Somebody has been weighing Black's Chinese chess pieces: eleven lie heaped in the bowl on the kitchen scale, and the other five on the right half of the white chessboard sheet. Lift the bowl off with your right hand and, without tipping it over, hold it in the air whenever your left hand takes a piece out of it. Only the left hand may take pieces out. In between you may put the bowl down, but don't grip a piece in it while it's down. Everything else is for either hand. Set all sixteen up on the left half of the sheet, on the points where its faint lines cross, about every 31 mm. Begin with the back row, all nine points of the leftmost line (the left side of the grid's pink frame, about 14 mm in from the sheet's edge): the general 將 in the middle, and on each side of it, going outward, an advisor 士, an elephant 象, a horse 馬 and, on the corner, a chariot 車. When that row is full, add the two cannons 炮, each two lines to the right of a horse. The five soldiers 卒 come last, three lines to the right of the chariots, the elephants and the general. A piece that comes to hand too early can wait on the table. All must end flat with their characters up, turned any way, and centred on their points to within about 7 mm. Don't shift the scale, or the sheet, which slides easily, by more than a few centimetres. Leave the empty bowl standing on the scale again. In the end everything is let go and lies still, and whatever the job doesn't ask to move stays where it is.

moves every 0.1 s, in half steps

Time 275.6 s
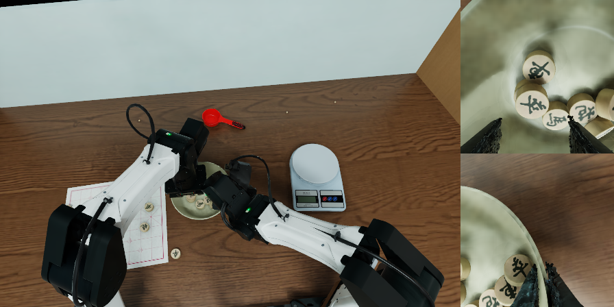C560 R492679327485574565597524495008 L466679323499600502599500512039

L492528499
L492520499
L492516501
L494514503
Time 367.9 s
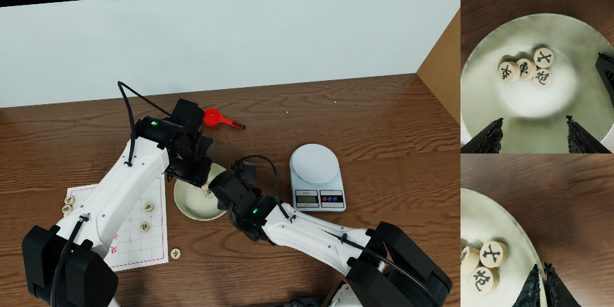C560 R495680327484574565597525496006 L473663327516598513591491460037

L511536493492500497500
L509542489490500499500
L509544489490498499500
L509548489492498499500
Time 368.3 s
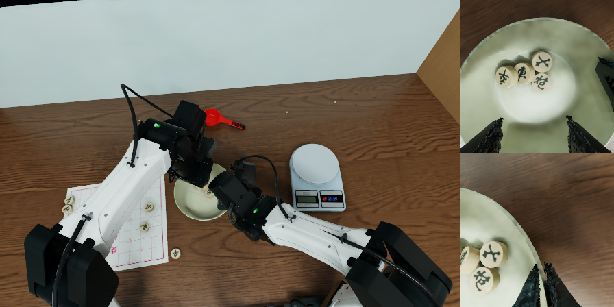C560 R495680327484574565597525496006 L474664327516598514591491460037

L507542489490498499500
L505534488490500499500
L503528488492500499500
L505528488492500499500
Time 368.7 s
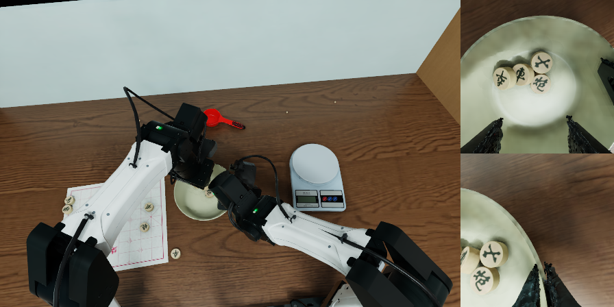C560 R495680327484574565597525496006 L474666327516598514591490460037

L505528488492500499500
L505526490492500499500
L505522492492500499500
L503516494
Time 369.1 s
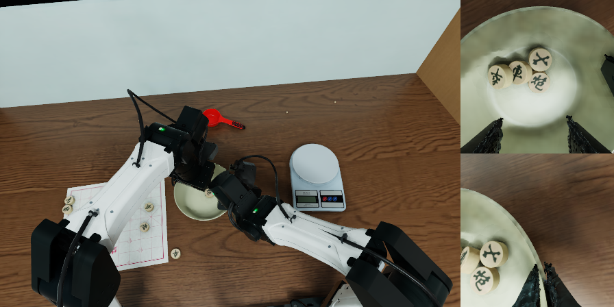C560 R495680327484574565597525496006 L474669326516598511591489460037

L502508496
hold
hold
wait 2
L498498502498484500500
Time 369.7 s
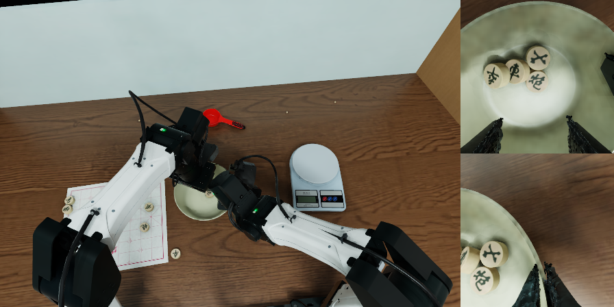C560 R495680327484574565597525496006 L475670325517598510591488461037

L497496506496468502500
L497496508496454502500
L497492510496448504500
L495486512498444504500
